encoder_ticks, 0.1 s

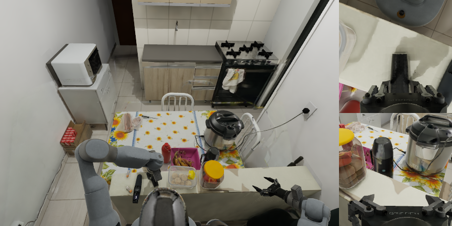R joints -131 37 109 93 39 -22 -75, 295 -586 301, 71 38 -60, 48 -88 2, 102. L joints 123 72 -74 -113 -24 10 51, 380 67 171, 9 4 -99, -37 93 0, 41. Camera -101 3 1313, 70 -4 -72, -3 -100 3
553,2465,3290,3102,2487,1802,1198,102,3447,2866,1209,758,1780,2156,2629,41

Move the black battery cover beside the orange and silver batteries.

553,2465,3290,3102,2487,1802,1198,102,3430,2860,1202,747,1771,2154,2641,24
